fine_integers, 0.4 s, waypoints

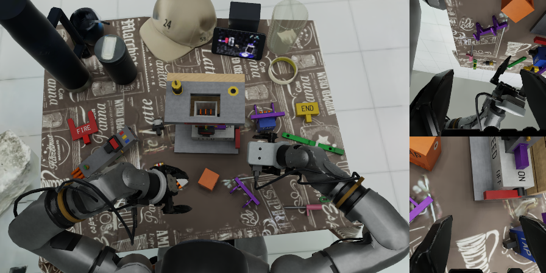R 284 -107 97, 27 52 -81, 96 -9 27, 65. L 169 54 209, -2 -57 -82, 98 14 -13, 61. Camera 103 1 873, 27 2 -96, 1 -100 -2
28356,-10745,9723,-20143,-19782,-8722,6456,16923,5352,20944,17195,20744,-6740,6104

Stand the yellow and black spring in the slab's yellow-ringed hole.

27678,-22130,8708,-26018,-17412,857,6476,16897,5336,20925,17206,20742,-6742,6094
